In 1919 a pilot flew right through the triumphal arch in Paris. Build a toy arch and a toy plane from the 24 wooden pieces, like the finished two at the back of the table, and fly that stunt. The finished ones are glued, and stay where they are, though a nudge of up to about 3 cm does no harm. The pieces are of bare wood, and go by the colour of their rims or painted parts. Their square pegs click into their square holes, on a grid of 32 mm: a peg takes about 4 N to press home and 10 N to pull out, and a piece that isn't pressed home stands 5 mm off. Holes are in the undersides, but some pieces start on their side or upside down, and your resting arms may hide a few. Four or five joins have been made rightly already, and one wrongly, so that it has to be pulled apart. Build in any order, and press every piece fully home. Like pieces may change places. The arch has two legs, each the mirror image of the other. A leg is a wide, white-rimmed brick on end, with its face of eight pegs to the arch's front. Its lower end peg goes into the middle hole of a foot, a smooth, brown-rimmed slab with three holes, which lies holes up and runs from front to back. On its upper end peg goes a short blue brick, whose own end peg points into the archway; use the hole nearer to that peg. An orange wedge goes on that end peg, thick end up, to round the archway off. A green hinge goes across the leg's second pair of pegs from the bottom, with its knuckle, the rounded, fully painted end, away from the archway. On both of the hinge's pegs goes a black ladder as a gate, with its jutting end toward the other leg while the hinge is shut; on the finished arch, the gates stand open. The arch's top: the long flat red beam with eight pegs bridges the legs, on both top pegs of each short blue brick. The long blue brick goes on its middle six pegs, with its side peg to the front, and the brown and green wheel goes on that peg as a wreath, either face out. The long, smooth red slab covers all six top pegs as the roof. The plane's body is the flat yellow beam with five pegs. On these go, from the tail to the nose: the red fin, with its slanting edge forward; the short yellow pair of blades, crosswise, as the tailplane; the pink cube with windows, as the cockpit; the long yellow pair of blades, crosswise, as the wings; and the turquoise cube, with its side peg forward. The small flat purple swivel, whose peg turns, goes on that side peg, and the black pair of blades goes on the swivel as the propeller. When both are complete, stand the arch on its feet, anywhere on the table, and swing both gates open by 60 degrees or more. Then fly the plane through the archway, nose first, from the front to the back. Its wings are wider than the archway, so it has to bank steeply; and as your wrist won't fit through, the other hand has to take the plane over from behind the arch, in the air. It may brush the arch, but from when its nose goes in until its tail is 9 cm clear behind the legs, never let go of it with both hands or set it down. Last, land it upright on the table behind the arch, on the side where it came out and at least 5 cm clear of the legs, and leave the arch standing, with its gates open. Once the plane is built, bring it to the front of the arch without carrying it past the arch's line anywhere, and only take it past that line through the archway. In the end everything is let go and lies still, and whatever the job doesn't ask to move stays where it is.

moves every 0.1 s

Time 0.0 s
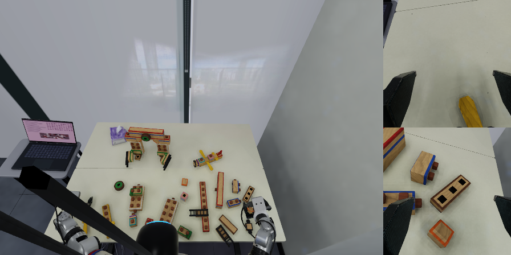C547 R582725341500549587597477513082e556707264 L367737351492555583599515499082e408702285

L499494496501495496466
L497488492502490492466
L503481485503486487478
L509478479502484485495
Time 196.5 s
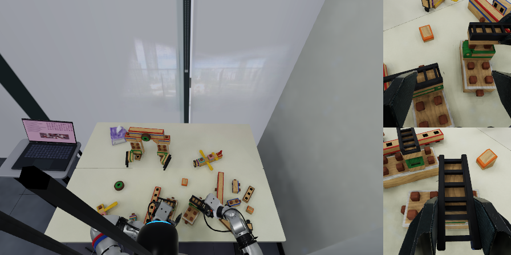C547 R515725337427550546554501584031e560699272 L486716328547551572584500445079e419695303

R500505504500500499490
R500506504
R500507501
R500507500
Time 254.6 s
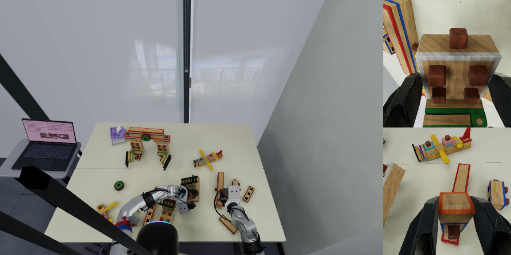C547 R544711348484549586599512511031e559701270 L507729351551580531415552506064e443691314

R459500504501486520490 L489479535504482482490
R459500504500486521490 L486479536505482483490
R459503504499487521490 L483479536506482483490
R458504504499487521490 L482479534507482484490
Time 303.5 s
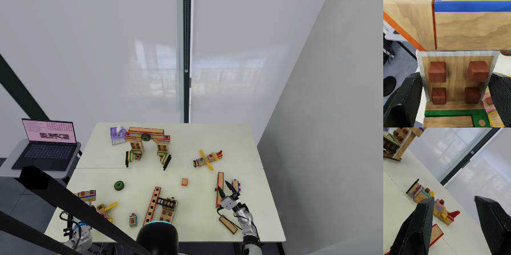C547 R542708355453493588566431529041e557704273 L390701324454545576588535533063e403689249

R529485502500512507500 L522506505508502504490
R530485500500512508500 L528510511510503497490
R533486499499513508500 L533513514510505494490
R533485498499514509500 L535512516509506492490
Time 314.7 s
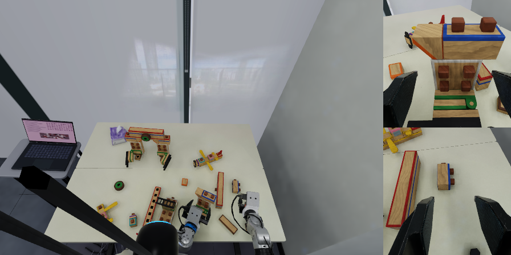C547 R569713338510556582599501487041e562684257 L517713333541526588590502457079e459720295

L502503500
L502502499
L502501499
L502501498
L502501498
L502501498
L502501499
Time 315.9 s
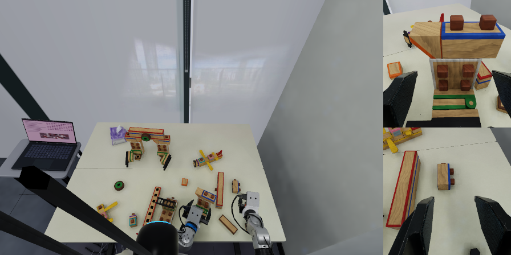C547 R569713338510556582599501487041e562684257 L517714333541527587590502457079e459720295

L507518511
L507520513500499499500
L504518513
L503515512
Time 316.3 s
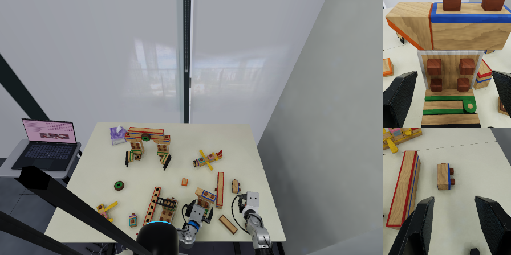C547 R569713338510556582599501487041e562684257 L521720336543528586590500455079e458721295

L501512511
L501510509
L500508507
L500507507
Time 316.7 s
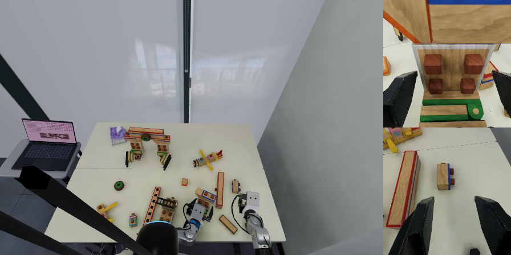C547 R569713338510556582599501487041e562684257 L521724338542528586590500456079e458721295

L500506506
L500507506
L501506506
L500504504501499500460
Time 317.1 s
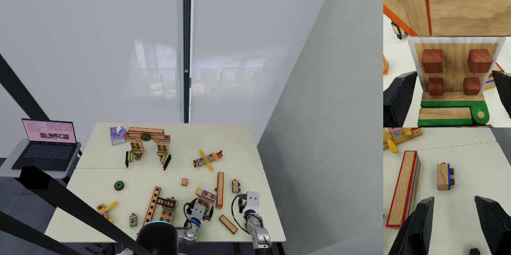C547 R569713338510556582599501487041e562684257 L522727340542528586590501456073e458721295

L500501502501500500460
L499499501501500500460
L500499501501500500460
L500499501501500500460
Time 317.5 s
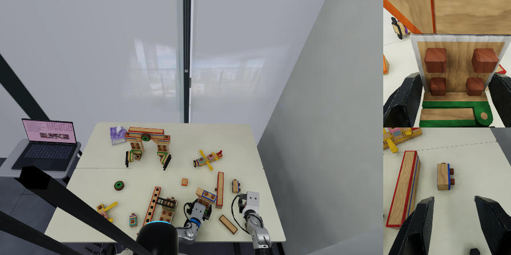C547 R569713338510556582599501487041e562684257 L522727340542528586590501456063e458721295

L500499501501500500460
hold
hold
hold
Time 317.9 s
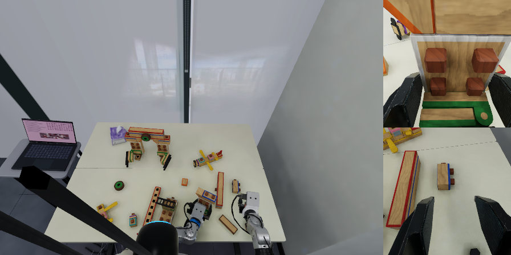C547 R569713338510556582599501487041e562684257 L522727340542528586590501456063e458721295

hold
L499494500
L499488500
L500479500
L502471499
L507466495501507497490
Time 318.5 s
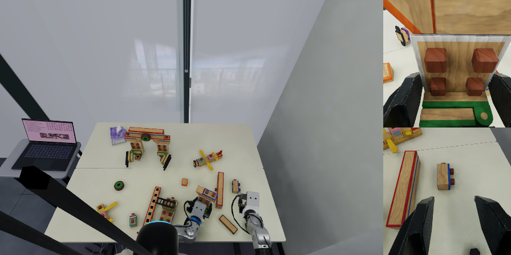C547 R569713338510556582599501487041e562684257 L522722341541528587590503456063e459719296

L511463492503513497490
L515468488504519497490
L516474485504521498490
L514482482504521499490
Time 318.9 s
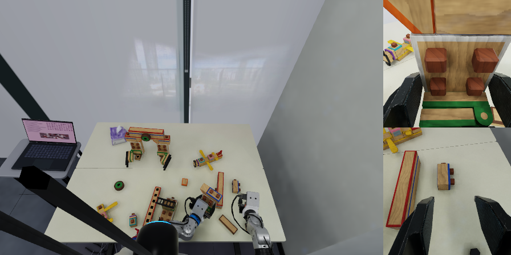C547 R569713338510556582599501487041e562684257 L527711337559522578579504439063e458715301

L514484481504521499490
L512488479503522499490
L511491478502522500490
L508495477501522500490
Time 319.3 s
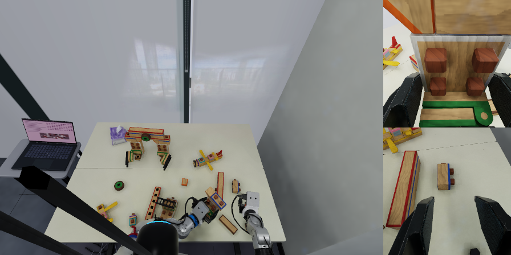C547 R569713338510556582599501487041e562684257 L531708330577521561561507421063e453713304

L507497477500522500490
L503500476499522501490
L501500476499522501490
L497502476498522501490
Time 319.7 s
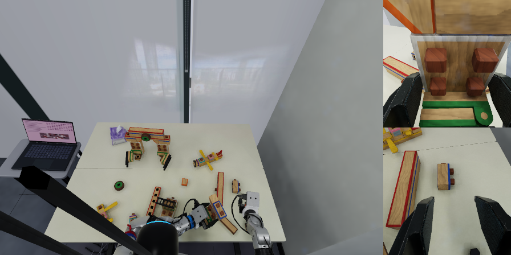C547 R569713338510556582599501487041e562684257 L532711322589525539538509408063e448711306

L495503476497521501490
L492506477495521500490
L490506478494520500490
L492503485495514499490
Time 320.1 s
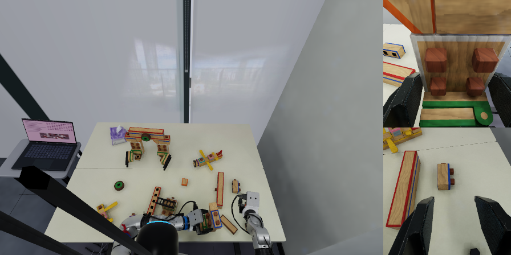C547 R569713338510556582599501487041e562684257 L529715315594529517517505402063e441709307

L494503491497509498490
L496504495498506497490
L495506498498505497490
L496504500499503498490
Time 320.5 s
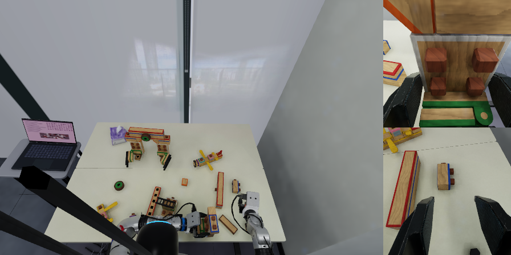C547 R569713338510556582599501487041e562684257 L527720311595530506506501400063e438710305

L496502501499502498490
L497501500499502498490
L497501501499502498490
L497501501499502498490
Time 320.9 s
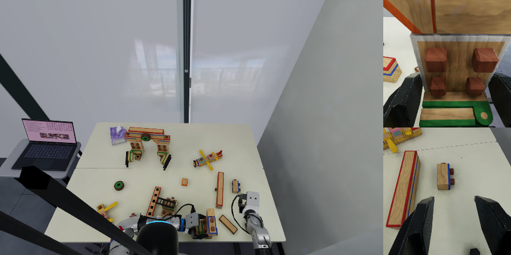C547 R569713338510556582599501487041e562684257 L525722310595531502502500400063e436711304

L497501502499502498490
L498498503
L500495503
L500494503500499497490e500503498
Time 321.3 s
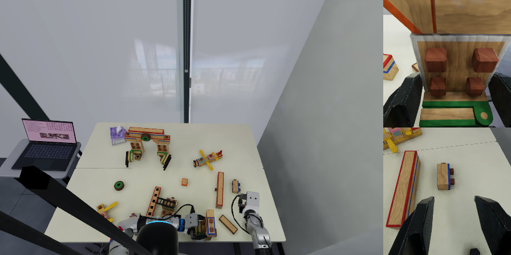C547 R569713338510556582599501487041e562684257 L525724309595531500500499400063e435711304

L500494504500499497490
L501493504500499497490
L501491504500499497490
L501493503
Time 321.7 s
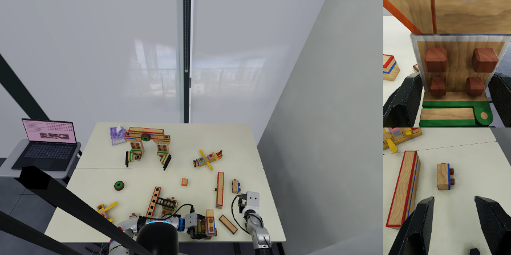C547 R569713338510556582599501487041e562684257 L525723310595530500501499400063e435712304

L500495502
L500497500
hold
hold
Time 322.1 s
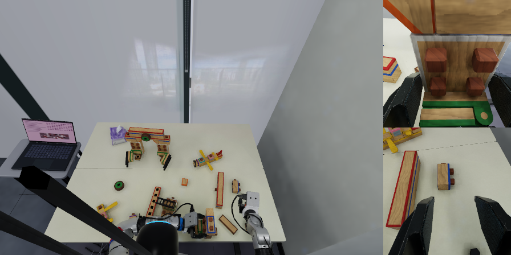C547 R569713338510556582599501487041e562684257 L525722310596529501501499400063e435712303

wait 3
L500505500
L500509501
L500512501
L500513501
L500509500
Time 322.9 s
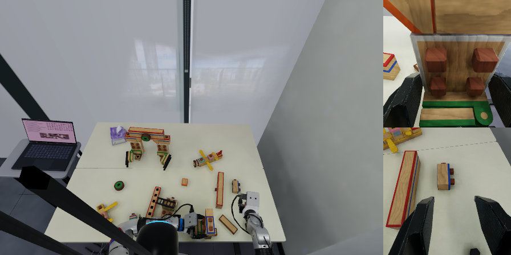C547 R569713338510556582599501487041e562684257 L525725311596528501501498400063e435713303

L500508500
L500509499
L500510499
L501508499500501501517
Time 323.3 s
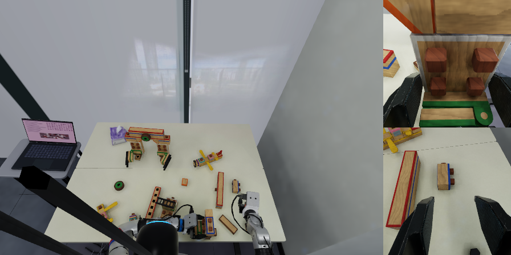C547 R569713338510556582599501487041e562684257 L525727311596528501501498400064e435714302

L501505499501501501517
L500505499500500501515
L499507499
L499507499
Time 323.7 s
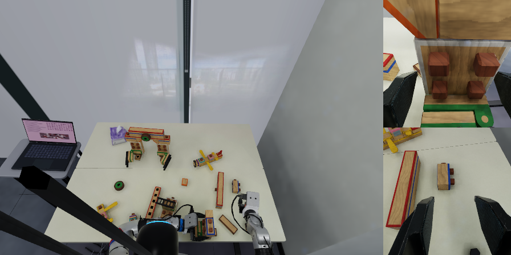C547 R569713338510556582599501487041e562684257 L525726311596526500501499400079e435714302

L499507499
L499507499
L499505500
L499503500
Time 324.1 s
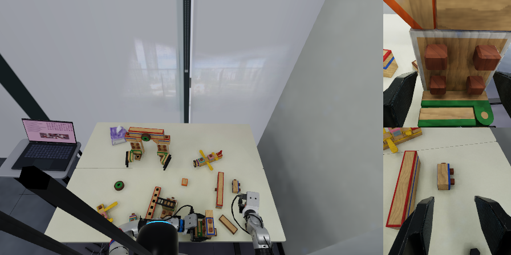C547 R569713338510556582599501487041e562684257 L525728310596528500501498400079e435714302

hold
hold
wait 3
L500500500500500500460
L500500500500500500460
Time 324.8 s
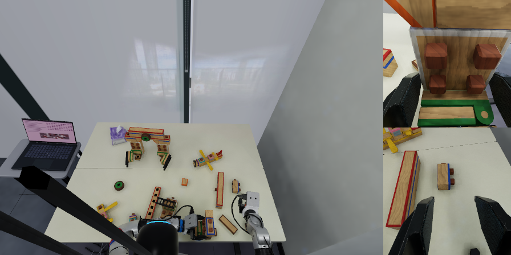C547 R569713338510556582599501487041e562684257 L525728310596528500501498400065e435714301

L500500500500500500460
L500500500500500500460
L500500500500500500460
L500500500500500500460
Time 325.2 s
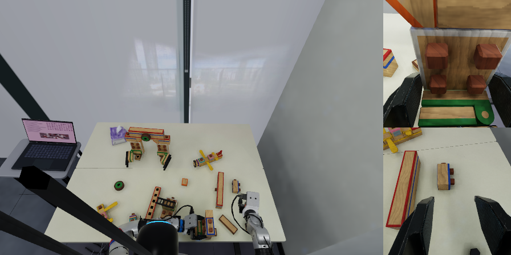C547 R569713338510556582599501487041e562684257 L525728310596528500501498400064e435714301

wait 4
L500494500
L500488500
L499478501
L500469502
L494457509501497498490
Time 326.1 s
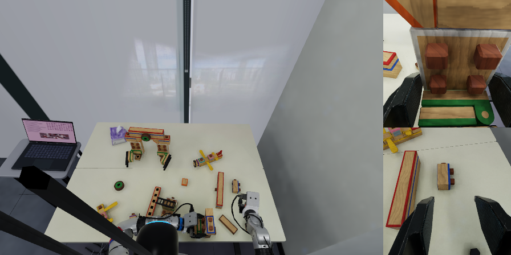C547 R569713338510556582599501487041e562684257 L524723311595531501502499400064e435711304

L488452516501493500490
L480458523502490501490
L477467526502488501490
L476473527502487500490
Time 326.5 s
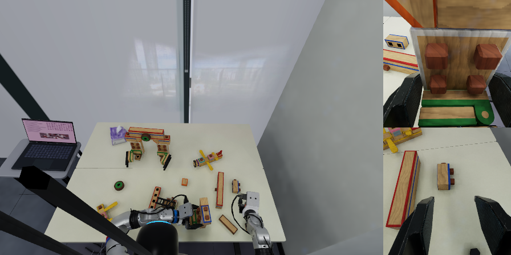C547 R569713338510556582599501487041e562684257 L518713318593534511512501401064e431704307

L476475530503486499490
L476476530503486499490
L476479531503486499490
L475480531502485499490
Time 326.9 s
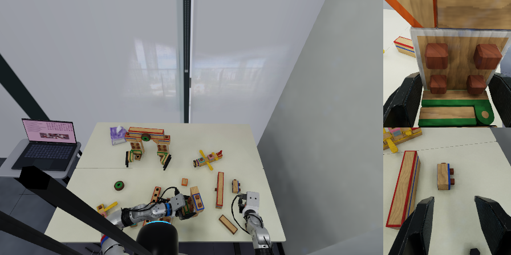C547 R569713338510556582599501487041e562684257 L508707329588536529530504405064e425700306

L473481532502485498490
L474482531502485498490
L473483532503484497490
L471484531502484497490
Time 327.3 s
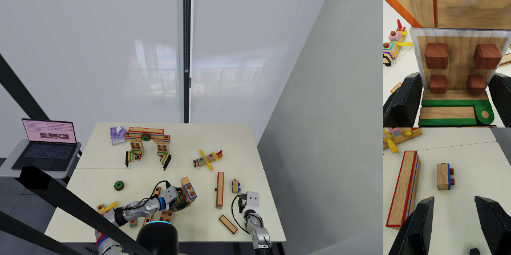C547 R569713338510556582599501487041e562684257 L500705338583537543544506410064e421698304

L471484531502484497490
L470484531502484497490
L469485530501484497490
L468486530501484497490
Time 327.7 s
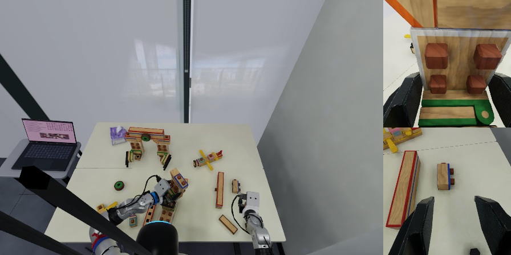C547 R569713338510556582599501487041e562684257 L488702349572537559561506421064e417696301

L467485529502484496490
L465486528502484496490
L466485527503484496490
L465484526503484495490e495501495
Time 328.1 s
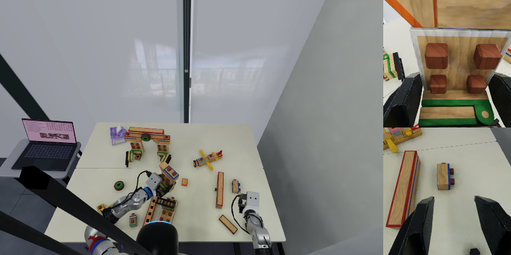C547 R569713338510556582599501487041e562684257 L477702357561536570574505433064e414695299

L464485526503483495490e496501495
L462486526503483496490
L460486525503483497490
L458486524503483497490
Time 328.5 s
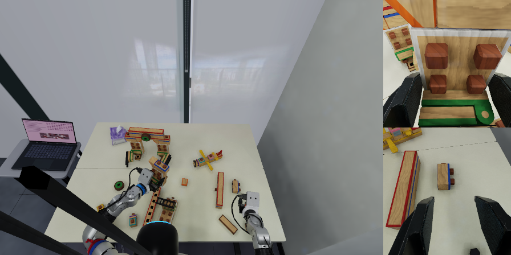C547 R569713338510556582599501487041e562684257 L466701363551536578583503445064e413695297

L459486523504483496490
L458487522504484496490
L456488521504483496490
L455487520504483497490
